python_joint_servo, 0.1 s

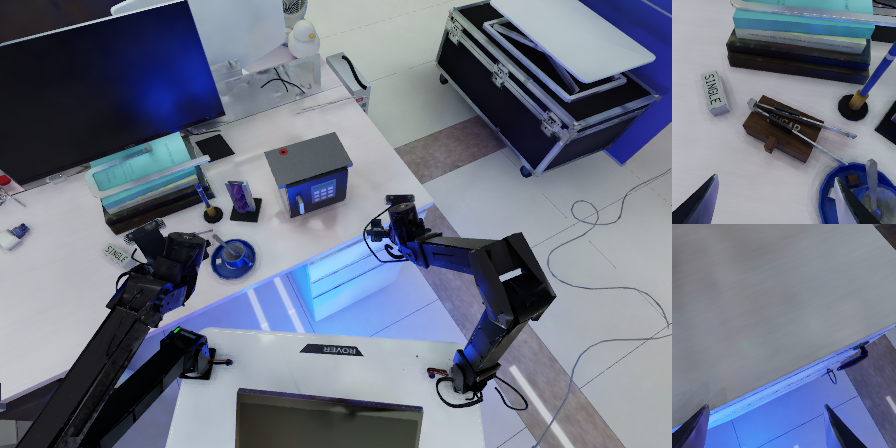R joints 26 101 44 11 12 17, 387 -146 29, 68 10 -72, 11 -99 -3, 66. L joints -16 37 38 -53 -43 -42, 194 363 177, 60 51 -61, 65 -76 0, 69. Camera -105 -2 873, 50 1 -87, 6 -100 2
right.servo_j([0.449, 1.771, 0.766, 0.192, 0.211, 0.302])
right.gripper.move(0.066)
left.servo_j([-0.288, 0.646, 0.656, -0.929, -0.754, -0.737])
left.gripper.move(0.069)

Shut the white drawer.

right.servo_j([0.453, 1.749, 0.745, 0.122, 0.223, 0.306])
right.gripper.move(0.070)
left.gripper.move(0.070)
